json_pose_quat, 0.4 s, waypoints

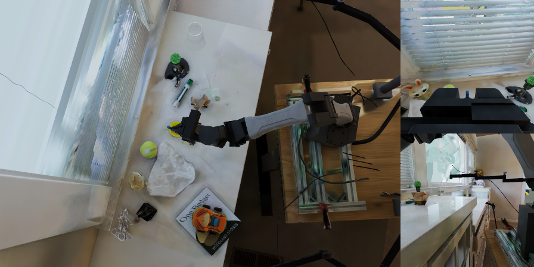R 592 202 140, 95 -8 -30, -9 -99 -4, 6. Camera 449 404 1380, 4 -17 -99, -97 -22 -1
{"arm": {"position": [0.592, 0.202, 0.140], "rotation": [0.012, 0.806, -0.049, 0.589], "gripper": 0.006}}

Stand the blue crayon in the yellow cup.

{"arm": {"position": [0.612, 0.186, 0.107], "rotation": [0.040, 0.788, -0.054, 0.611], "gripper": 0.000}}
